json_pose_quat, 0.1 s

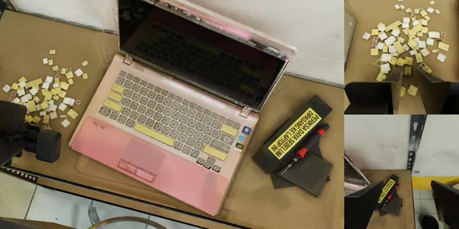R 356 -311 264, 74 1 -67, 0 -100 -1, 85. L 269 348 15, 57 1 -82, 2 -100 1, 20. Camera 127 -4 877, 27 7 -96, 25 -97 0
{"right": {"position": [0.356, -0.311, 0.264], "rotation": [0.006, -0.914, 0.003, -0.407], "gripper": 0.085}, "left": {"position": [0.269, 0.348, 0.015], "rotation": [0.001, 0.954, 0.012, 0.299], "gripper": 0.020}}

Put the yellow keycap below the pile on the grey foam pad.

{"right": {"rotation": [0.006, -0.913, 0.003, -0.407]}, "left": {"position": [0.269, 0.348, 0.014], "rotation": [0.001, 0.954, 0.013, 0.299]}}
